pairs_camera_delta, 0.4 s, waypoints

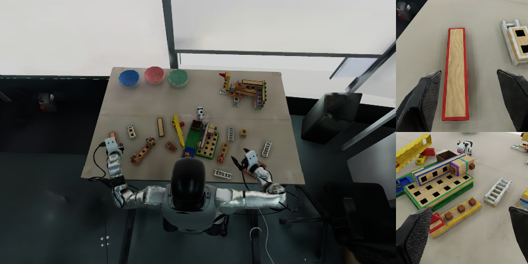R 205 111 1095, -52 -56 64, 84 -47 28, 74. L -440 69 1159, -32 -43 84, 94 -27 21, 54. Camera 1139, 2 -48 -88

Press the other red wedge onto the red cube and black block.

R: grip=+2 | L: position x=-18 y=+11 z=+12 rotation rx=+2.5 ry=+0.9 rz=-1.3 grip=-1
